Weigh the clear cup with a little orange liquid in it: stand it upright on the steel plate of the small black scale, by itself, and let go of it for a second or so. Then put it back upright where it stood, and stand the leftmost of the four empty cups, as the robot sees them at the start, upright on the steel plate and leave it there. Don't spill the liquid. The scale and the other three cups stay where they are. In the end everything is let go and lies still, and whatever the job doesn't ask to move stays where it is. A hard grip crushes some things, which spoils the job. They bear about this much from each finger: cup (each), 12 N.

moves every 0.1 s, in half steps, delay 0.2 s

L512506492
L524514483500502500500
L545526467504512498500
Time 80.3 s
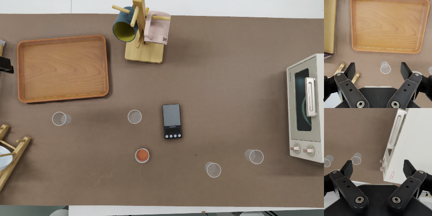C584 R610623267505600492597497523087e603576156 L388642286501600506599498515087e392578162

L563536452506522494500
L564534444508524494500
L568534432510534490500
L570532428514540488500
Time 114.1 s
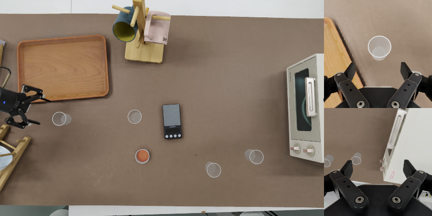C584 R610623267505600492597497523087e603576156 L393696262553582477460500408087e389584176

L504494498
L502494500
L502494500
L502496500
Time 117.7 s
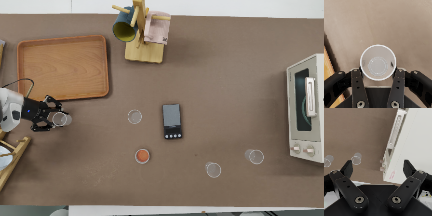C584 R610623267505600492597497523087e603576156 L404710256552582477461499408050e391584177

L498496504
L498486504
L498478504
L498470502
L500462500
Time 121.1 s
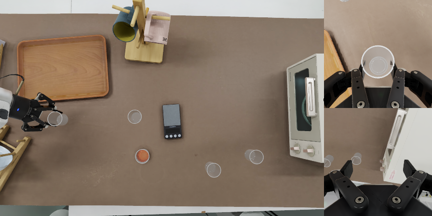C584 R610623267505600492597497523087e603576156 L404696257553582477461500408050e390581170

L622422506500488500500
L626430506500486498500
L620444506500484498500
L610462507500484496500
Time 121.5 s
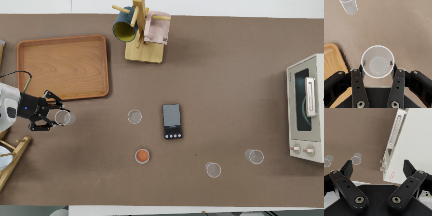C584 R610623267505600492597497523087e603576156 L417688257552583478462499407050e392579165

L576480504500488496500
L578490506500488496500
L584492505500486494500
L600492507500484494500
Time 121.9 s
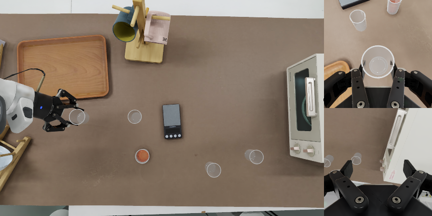C584 R610623267505600492597497523087e603576156 L431682258552583481466499406050e394578160

L582492504500488496500
L584494503500488496500
L588494505500486496500
L600494507500486494500
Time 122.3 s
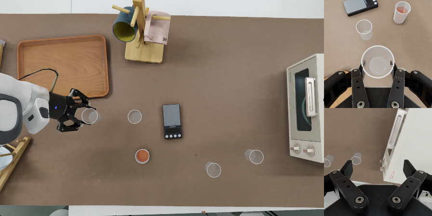C584 R610623267505600492597497523087e603576156 L442681259553583483470500405050e395578160

L580496504498488494500
L584498503498488494500
L586500507498486496500
L600502509498486496500
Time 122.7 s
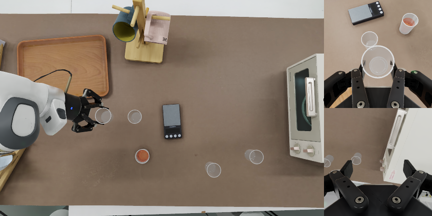C584 R610623267505600492597497523087e603576156 L453681259554583486474500403050e397578160

L582504508498488496500
L588506509498490496500
L591508515498488494500
L605510517496486494500
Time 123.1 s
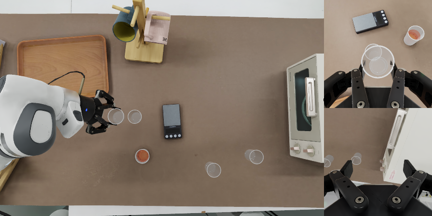C584 R610623267505600492597497523087e603576156 L464679258554583489478501402050e399578159

L587512517496488494500
L593512519496490496500
L599510525496488496500
L613506529496488494500
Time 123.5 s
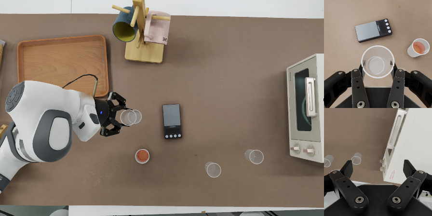C584 R610623267505600492597497523087e603576156 L474680258554583491482502402050e401578159

L595506527496490494500
L599514527494490494500
L601520529494488494500
L615522531494486494500
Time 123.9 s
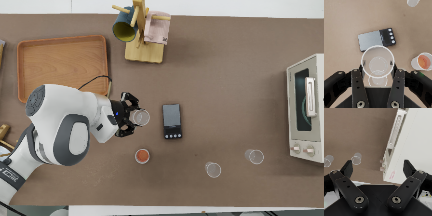C584 R610623267505600492597497523087e603576156 L485680258555584494486502401050e404579162

L597520527496490494500
L595536525496490494500
L589550525496490494500
L589558525494490494500
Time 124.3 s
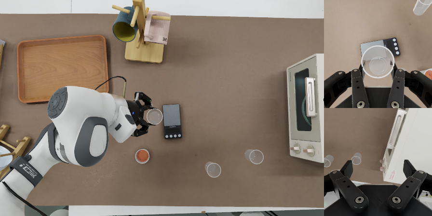C584 R610623267505600492597497523087e603576156 L496681259555584496490502401050e407581165

L577552522494492494500
L567552522494494494500
L555550522496494494500
L547548523496494494500
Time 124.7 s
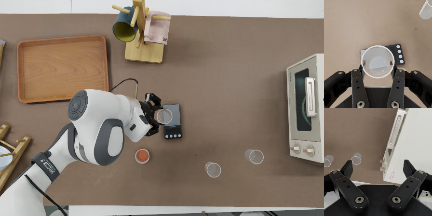C584 R610623267505600492597497523087e603576156 L504687259555583497492502400050e411583170

L543544519496494494500
L541540519496496494500
L541534517496498494500
L537526517498498494500
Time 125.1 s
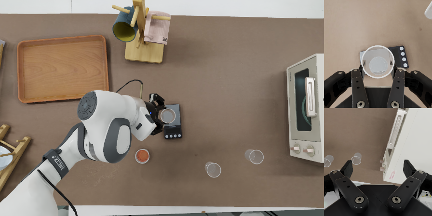C584 R610623267505600492597497523087e603576156 L507693260555584497494501400050e414585173

L537526517498498494500
L535528517498498494500
L535530517498498494500
L535530517498498494500
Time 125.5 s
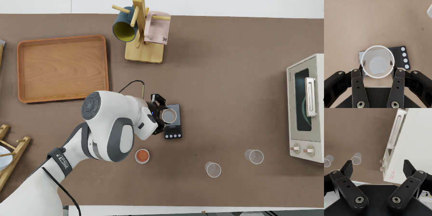C584 R610623267505600492597497523087e603576156 L508695260555584497494501400050e415586174

L533526517498500494500
L533522517498500494500
L531516517500500494500
L531514517500500494500
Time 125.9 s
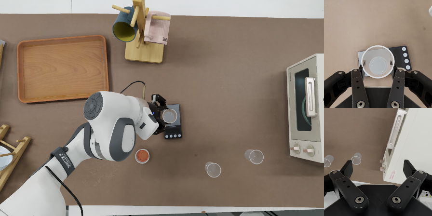C584 R610623267505600492597497523087e603576156 L509697260555584497495500400050e416587175

L528514515500500494500
L528514515500500494500
L524516513
L518514511
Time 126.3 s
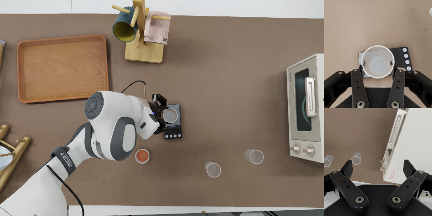C584 R610623267505600492597497523087e603576156 L510698261555583497495500400050e416588176

L510508508
L504500504
L498494500
L496492498
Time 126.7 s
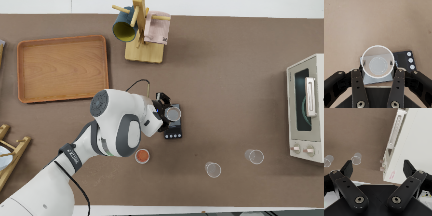C584 R610623267505600492597497523087e603576156 L513700262557582497495500400050e418590179

L494494496
L494494494
L494496494
L494496494
L494496494
L494496494
L494496494
L494496494
L494498492
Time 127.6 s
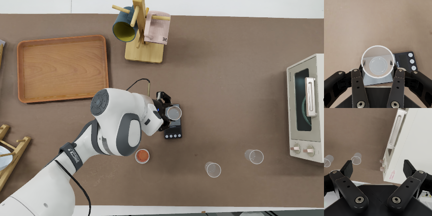C584 R610623267505600492597497523087e603576156 L513700263557582497495500400050e418590179

L494500492
L494502492
L496502494
hold
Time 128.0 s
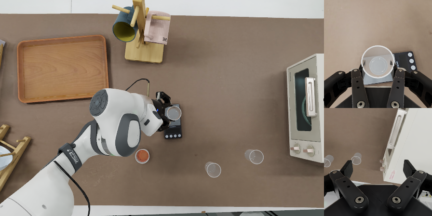C584 R610623267505600492597497523087e603576156 L513699263557582498495501400050e418589179

hold
hold
hold
L504506504
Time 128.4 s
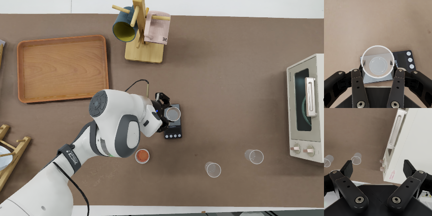C584 R610623267505600492597497523087e603576156 L512699262557582497495500400050e418589178

L504510506
L504516506
L506520506
L506524508
L506526508
L506528510
L508530512
L508530514
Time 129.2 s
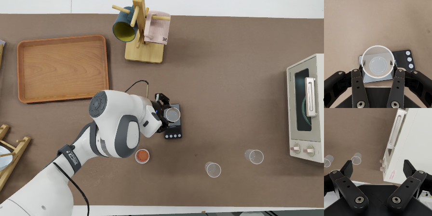C584 R610623267505600492597497523087e603576156 L512700261557582497495500400050e418589178

L508530514
L508530516
L508528516
L511526518502500500537
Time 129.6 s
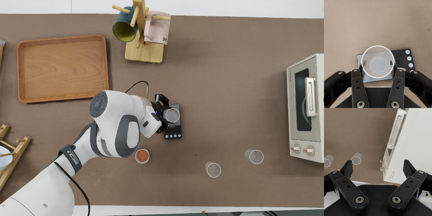C584 R610623267505600492597497523087e603576156 L512702261557582496494499400050e418590179

L511522518502500500537
L511520518502498500536
L511518518502498500523
L511518518502498500512
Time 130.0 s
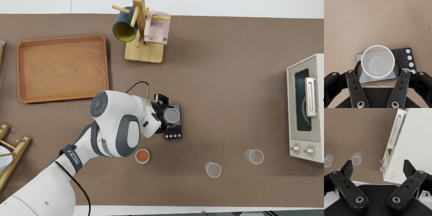C584 R610623267505600492597497523087e603576156 L512703261557582496494499400069e418590179

L510516516
L512512514
L514504512
L510498508
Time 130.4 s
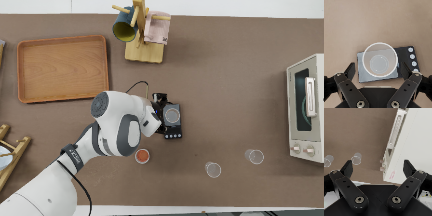C584 R610623267505600492597497523087e603576156 L511705262556583497495499400087e419591180

L506496504
L500496502
L496496500
L488486498
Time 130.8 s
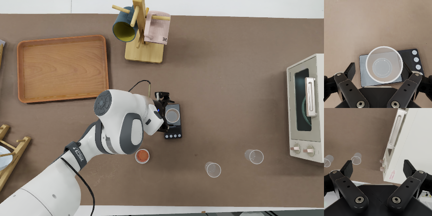C584 R610623267505600492597497523087e603576156 L513706263557582497495500400087e420592182

L480476499
L466456497
L454436495
L440412488
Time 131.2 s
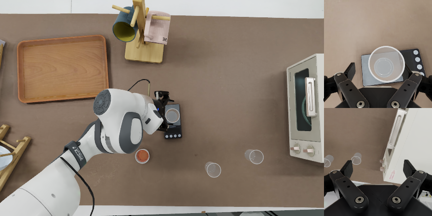C584 R610623267505600492597497523087e603576156 L513705264557582498496500400087e419592181

L425396482
L417380476498504504500
L413370471496504506500
L425386466496502508500
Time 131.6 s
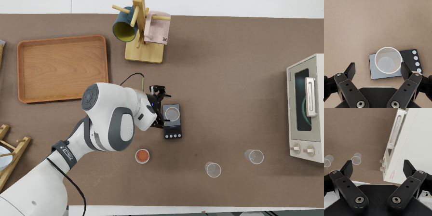C584 R610623267505600492597497523087e603576156 L509694268559580499496502400087e415588178

L437406464494500508500
L453446461494498508500
L461480463494498510500
L467502465494498510500
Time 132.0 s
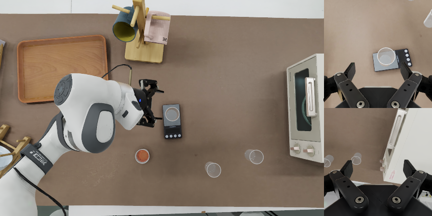C584 R610623267505600492597497523087e603576156 L502676268560580499494503400087e410583171

L469508469494498510500
L471506471494498510500
L471504471494498508500
L475498475494498506500
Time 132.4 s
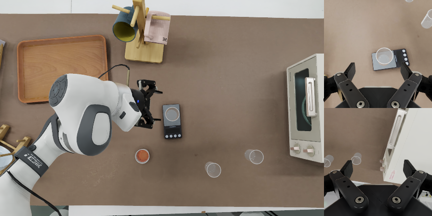C584 R610623267505600492597497523087e603576156 L501675267560580498494502400087e408582169

L479494479
L488494486
L496496494
hold
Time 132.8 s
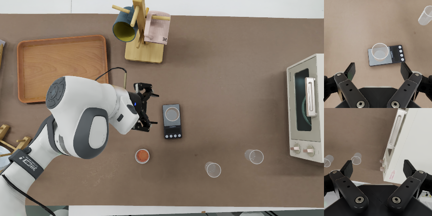C584 R610623267505600492597497523087e603576156 L498675264557582497495500400087e408581167

L506504502
L506506504
L504504506
L504504508
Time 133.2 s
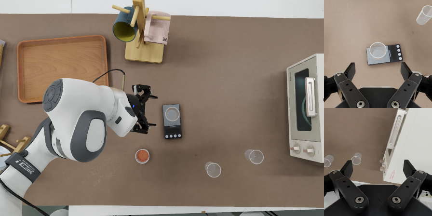C584 R610623267505600492597497523087e603576156 L497674263557582497495499400087e407581166

L504504508
L504504508
L504504506
L504504506
L504504506
L504502508
L504500508
L504498508
L504496508
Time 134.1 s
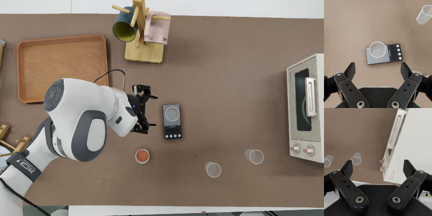C584 R610623267505600492597497523087e603576156 L497675263557582496495499400087e407581166

L504496506
L502498504
hold
hold
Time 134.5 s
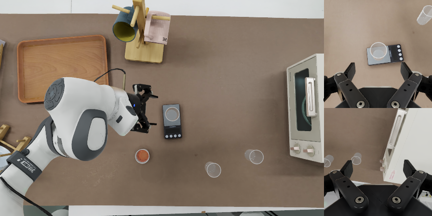C584 R610623267505600492597497523087e603576156 L498675263557582497495499400087e407581166

hold
hold
hold
hold
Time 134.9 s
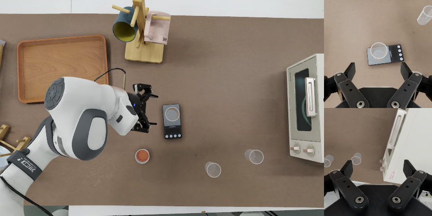C584 R610623267505600492597497523087e603576156 L498675264557582497495499400087e407581167

done
